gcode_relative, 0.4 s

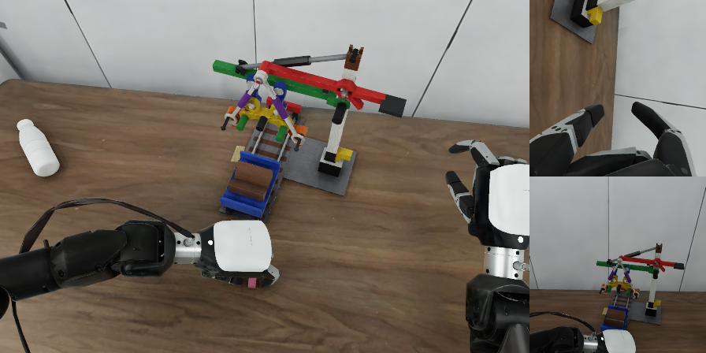R 528 -302 188, 75 27 -60, 61 6 79, 28, tips -9 131 178, -6 180 173, -12 129 110, -34 125 105, -51 127 109. L 345 1 14, -26 -6 -96, 3 -100 6, 30, tips 53 131 170, 49 182 163, 41 132 105, 62 128 97, 78 128 96. Camera 170 -50 759, 46 6 -88, 12 -99 -1

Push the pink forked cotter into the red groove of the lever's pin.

T1 G91 G1 X0.0 Y0.0 Z0.0 A0.0 B0.0 C0.0 S33.4
T2 G91 G1 X1.9 Y1.3 Z-2.5 A-0.1 B0.3 C0.1 S0.0
T2 M100 (thumb) -2.7 9.0 -2.2
T2 M100 (index) -2.5 -8.3 -2.0
